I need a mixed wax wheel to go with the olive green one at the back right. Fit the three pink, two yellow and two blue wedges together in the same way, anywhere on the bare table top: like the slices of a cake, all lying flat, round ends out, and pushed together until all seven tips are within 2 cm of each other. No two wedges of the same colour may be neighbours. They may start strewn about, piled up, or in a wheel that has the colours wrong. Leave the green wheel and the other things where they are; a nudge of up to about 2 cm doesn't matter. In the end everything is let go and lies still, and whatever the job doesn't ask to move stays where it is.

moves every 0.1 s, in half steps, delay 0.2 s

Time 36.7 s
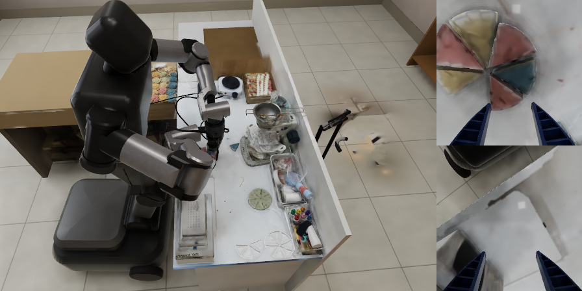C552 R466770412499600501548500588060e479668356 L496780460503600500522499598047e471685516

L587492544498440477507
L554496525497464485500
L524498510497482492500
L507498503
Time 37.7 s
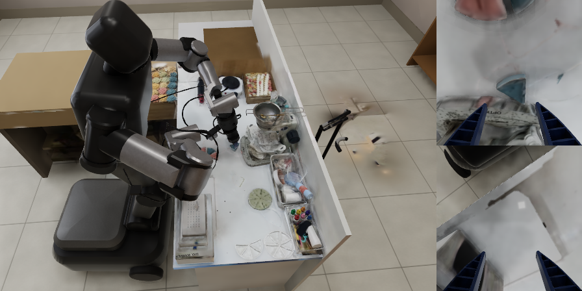C552 R466770412499600501548500588060e479668356 L518777470522597505471501596057e470685518

L498548501
L497536502
L498522501
L498510501
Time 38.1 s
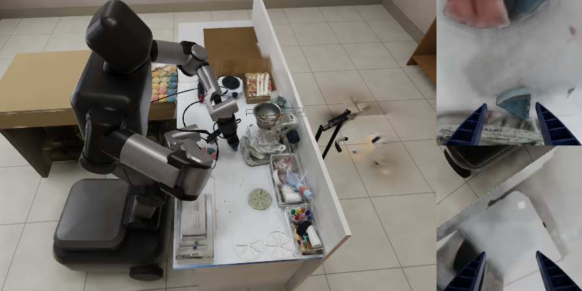C552 R466770412499600501548500588060e479668356 L518784469522597505471502596057e470689515

L498504501
hold
hold
L500502500501500502469
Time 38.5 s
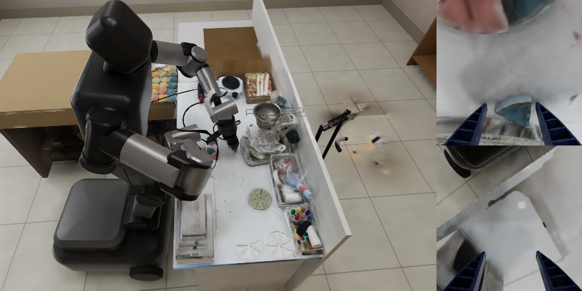C552 R466770412499600501548500588060e479668356 L518786470522597505471502596057e469690515

L500500500500500500469
L500498500500500500482
L500496500500500500490
L500482500500500500490
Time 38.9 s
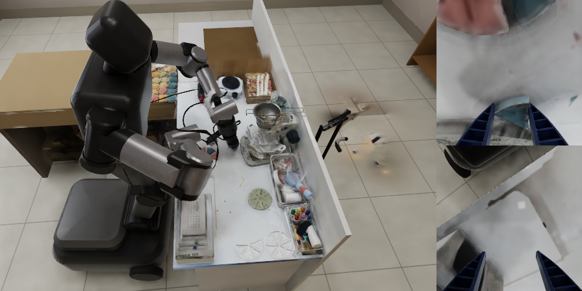C552 R466770412499600501548500588060e479668356 L518786470522597505471501596038e469690515

L500466500500500500490
L496458488498480501490
L489456478495462503490
L476472456493440505490
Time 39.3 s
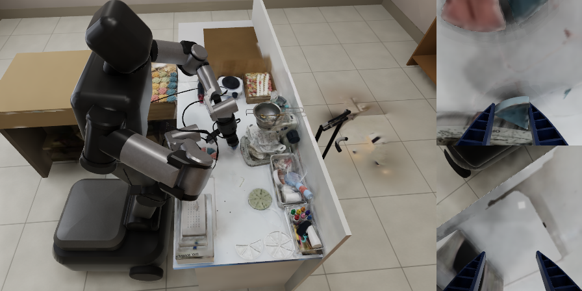C552 R466770412499600501548500588060e479668356 L517782470521598506468501595038e470689515

L469490449492420506490
L462498439493412505490
L461500444496406505490e512512433
L460500440500408503490e511506429
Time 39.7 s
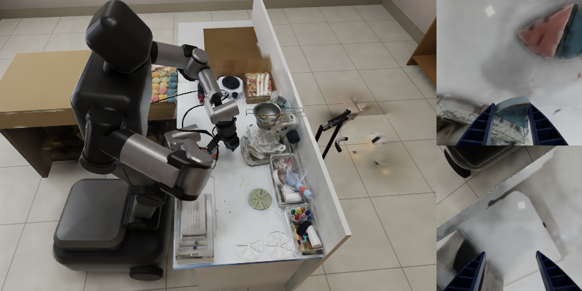C552 R466770412499600501548500588060e479668356 L512778462514598511426503567038e471690508

L465498446504408502490
L462500446506414501490
L464498449507420500490
L480496468507446500490
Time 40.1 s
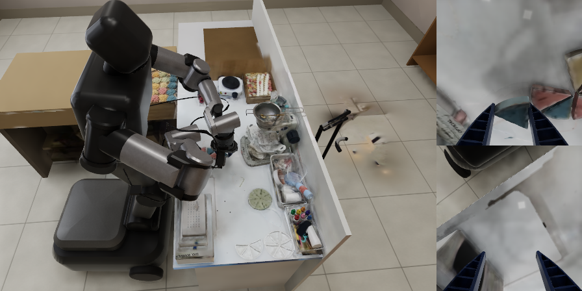C552 R466770412499600501548500588060e479668356 L503778451502599517400502503038e473692494

L489498481504468499490
L495500493503484498490
L498500497e505490494
Le505490497
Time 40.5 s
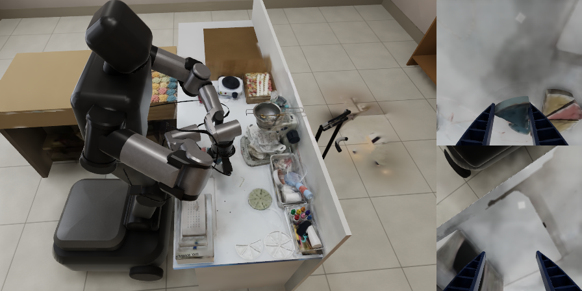C552 R466770412499600501548500588060e479668356 L499778445496598520406503467038e474690485

L503498500
hold
hold
hold
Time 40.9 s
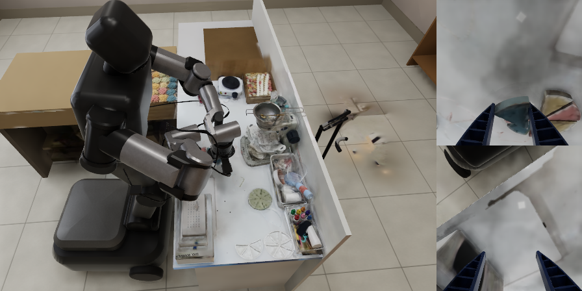C552 R466770412499600501548500588060e479668356 L499778445496598520406503467038e474690484

L496508501501500502490
L492518499
L484532499501500504490
L478542501502502506490e497500482
L481532504e504490488
L492514506
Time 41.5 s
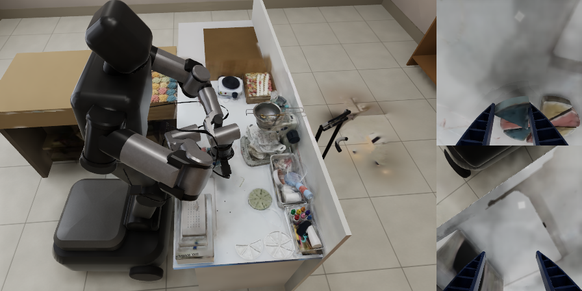C552 R466770412499600501548500588060e479668356 L497783444494598521406501467038e473691483

L498506504502500499514
L498504501500500500508
Le508484497
Le508484497
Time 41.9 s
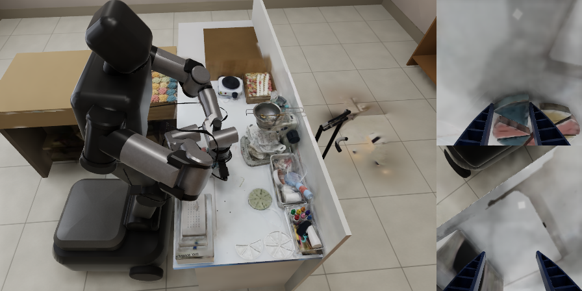C552 R466770412499600501548500588060e479668356 L495786445493597522406501467044e474690481

L505498504
hold
hold
hold
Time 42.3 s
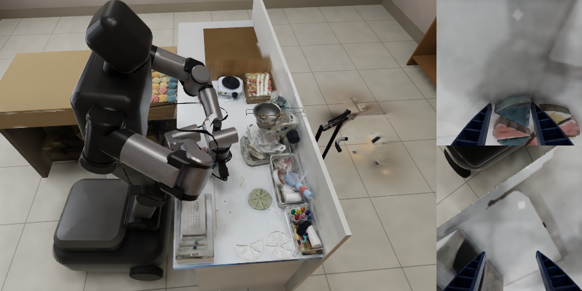C552 R466770412499600501548500588060e479668356 L495786445494597521406501467045e474688481

hold
L502486499
L502474499499498498500
L507480493491482491500
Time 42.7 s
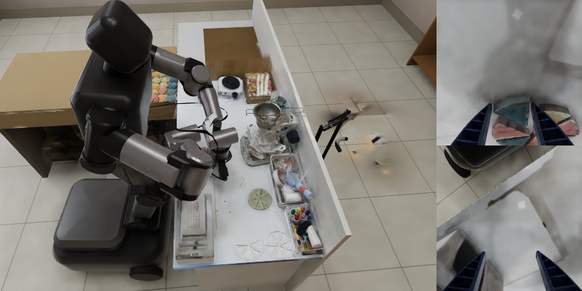C552 R466770412499600501548500588060e479668356 L495786445493597522406501467045e475688481

L510492486484466487500e514478537
L513500484476454487490e511482546
L517500483475448486490
L510514490481464491481
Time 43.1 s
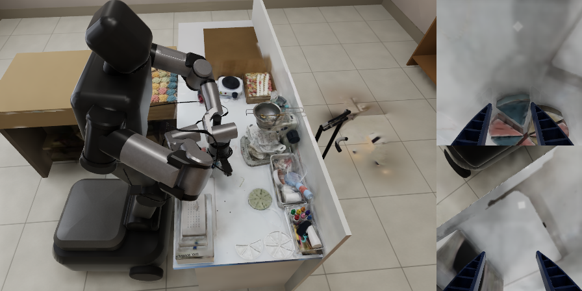C552 R466770412499600501548500588060e479668356 L496783443496599514411503454045e477685486

L500526493489484498486
L487522506496492501490
L481512518
L476504522
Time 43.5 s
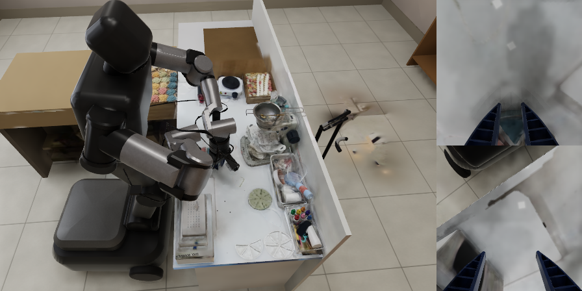C552 R466770412499600501548500588060e479668356 L498786441501600501427501432023e476685494

L476502522
L481502515
L486502512
L492500506
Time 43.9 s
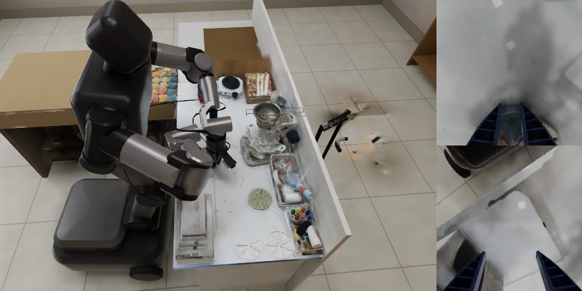C552 R466770412499600501548500588060e479668356 L494786445501600500428501431020e476686498

L495502503
hold
hold
hold
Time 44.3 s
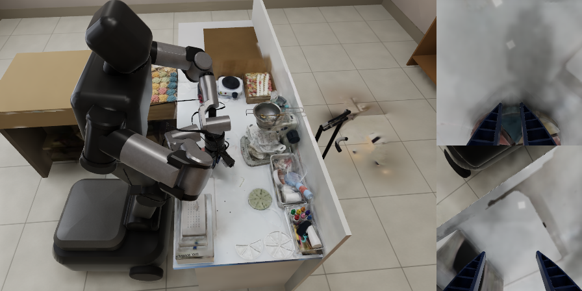C552 R466770412499600501548500588060e479668356 L493787446501600500428501431020e476685500

hold
L502484496
L505466494
L503446498500500497506
L496436505502500499506
L486440515500502500521
L481444521499500498518
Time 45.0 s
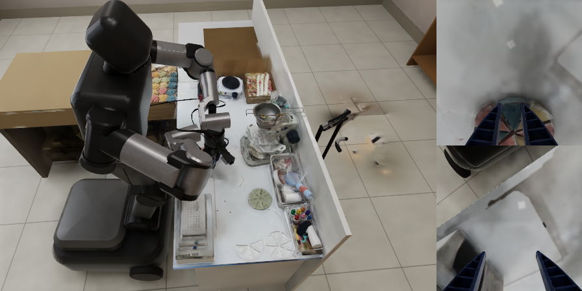C552 R466770412499600501548500588060e479668356 L492779446501600501428501431024e477682502

L473446528500500500528
L473444528500502500520
L475446527500500500527
L476448524500500500518e501448529
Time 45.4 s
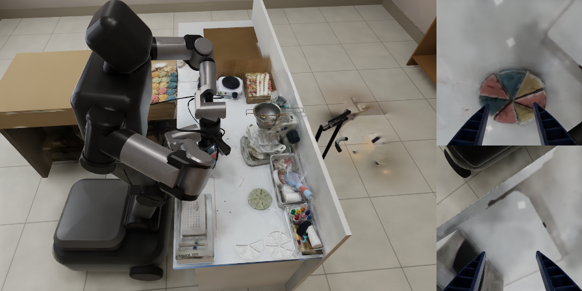C552 R466770412499600501548500588060e479668356 L488768451501600501428501431056e478674509

L484462519499500498516e503450518
L492476513499502498508
L495490506
L500496500
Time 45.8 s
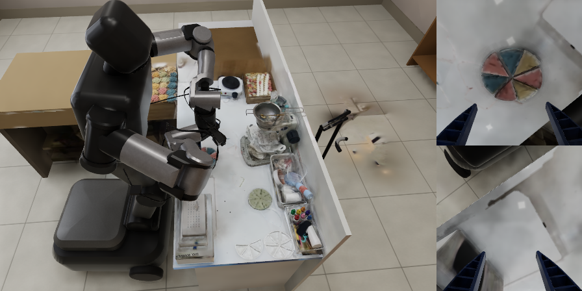C552 R466770412499600501548500588060e479668356 L483760455501600500428501431082e477667514

hold
hold
hold
hold
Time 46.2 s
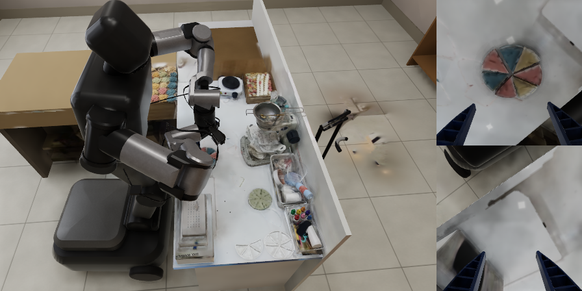C552 R466770412499600501548500588060e479668356 L483759456501600500428501431084e477665515

hold
hold
hold
hold
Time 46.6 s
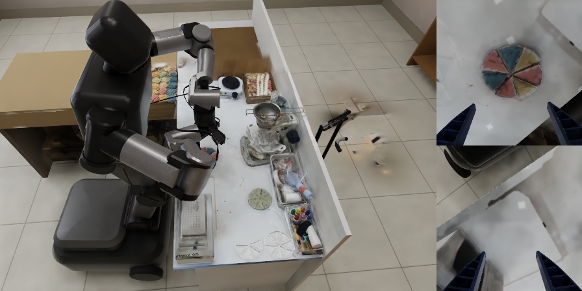C552 R466770412499600501548500588060e479668356 L483759456501600500427501431084e477665515

hold
hold
hold
hold
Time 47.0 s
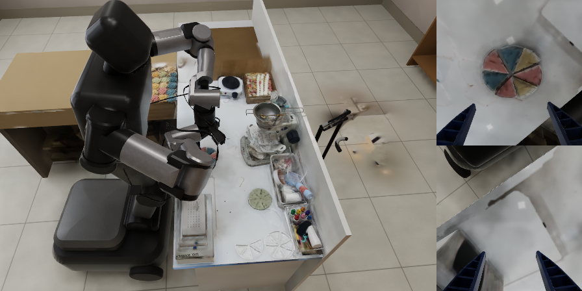C552 R466770412499600501548500588060e479668356 L483759456501600500427501431084e477665515

done
